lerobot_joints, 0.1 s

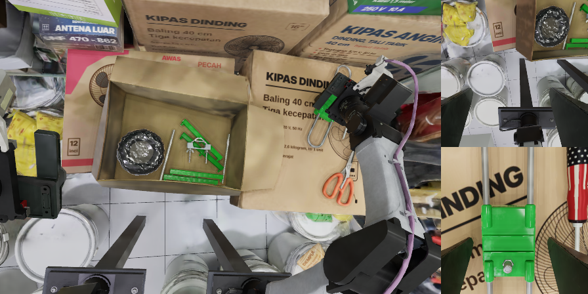R joints -20 127 94 -19 -1 3, 507 -373 39, 59 -20 -78, -37 -93 -4, 86. L joints 10 85 110 -87 4 11, 274 232 313, 47 1 -88, -2 -100 -3, 87. Camera 292 37 701, 10 -16 -98, 9 -98 17
{"right_j1.pos": -19.9, "right_j2.pos": 126.5, "right_j3.pos": 93.6, "right_j4.pos": -18.5, "right_j5.pos": -0.6, "right_j6.pos": 2.7, "right_grip.pos": 99, "left_j1.pos": 10.2, "left_j2.pos": 85.0, "left_j3.pos": 110.5, "left_j4.pos": -87.4, "left_j5.pos": 4.2, "left_j6.pos": 10.6, "left_grip.pos": 100}

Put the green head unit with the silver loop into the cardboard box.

{"right_j1.pos": -19.9, "right_j2.pos": 126.7, "right_j3.pos": 93.6, "right_j4.pos": -18.6, "right_j5.pos": -0.7, "right_j6.pos": 2.6, "right_grip.pos": 95, "left_j1.pos": 10.2, "left_j2.pos": 85.0, "left_j3.pos": 110.5, "left_j4.pos": -87.4, "left_j5.pos": 4.2, "left_j6.pos": 10.6, "left_grip.pos": 100}
